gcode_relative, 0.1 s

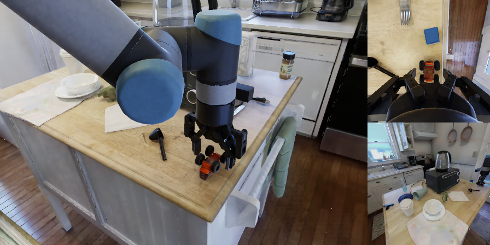R 395 -379 40, 0 0 -100, -11 -99 0, 76. Camera 10 -547 411, 71 44 -55, 51 -86 -4

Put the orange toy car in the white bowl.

G91 G1 X0.6 Y0.5 Z0.2 A0.0 B0.0 C0.0 S36.0
